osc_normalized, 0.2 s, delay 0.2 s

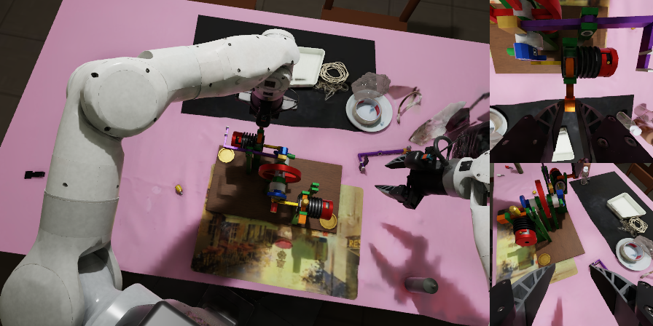R 519 -176 206, -2 54 -84, 100 5 1, 56. L 519 163 175, 0 5 -100, -36 93 4, 16. Camera 152 -5 960, 28 17 -95, 53 -85 0

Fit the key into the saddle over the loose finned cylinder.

[0.000, 0.000, 0.000, 0.000, 0.000, 0.000, -0.39, -0.015, -0.006, 0.000, 0.000, 0.000, 0.000, 1.00]
